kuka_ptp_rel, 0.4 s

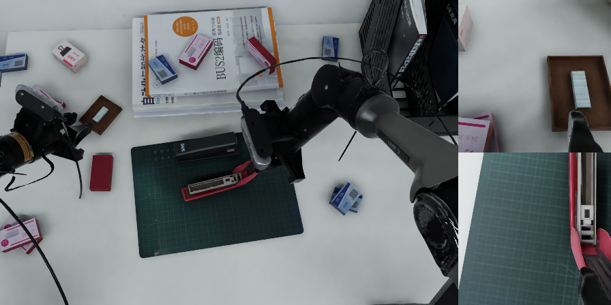R joints 22 107 -68 33 57 -104, 295 -76 92, -11 45 -89, 97 26 1, 25. L joints 16 111 -43 77 -41 -37, 394 257 49, 64 -46 -61, -58 -81 1, 31. Camera -3 -10 854, 38 -2 -93, -3 -100 0

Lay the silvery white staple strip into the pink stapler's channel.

R: GRIP(22.3)
L: PTP_REL {A1 -2.50, A2 4.81, A3 -2.62, A4 -6.03, A5 0.57, A6 3.76}
L: GRIP(29.6)
